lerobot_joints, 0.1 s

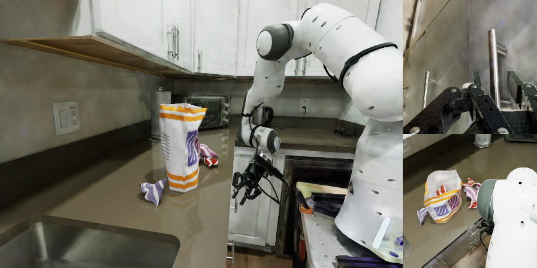R joints -36 47 -14 -124 66 113 -42, 349 -192 -114, 32 73 -60, 78 16 61, 37. Camera 236 538 309, 35 -91 -21, -93 -36 2
{"j1.pos": -36.2, "j2.pos": 46.8, "j3.pos": -13.8, "j4.pos": -123.7, "j5.pos": 65.7, "j6.pos": 113.0, "j7.pos": -42.5, "grip.pos": 42}

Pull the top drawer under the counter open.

{"j1.pos": -35.6, "j2.pos": 47.3, "j3.pos": -13.1, "j4.pos": -124.4, "j5.pos": 66.8, "j6.pos": 114.1, "j7.pos": -42.2, "grip.pos": 43}
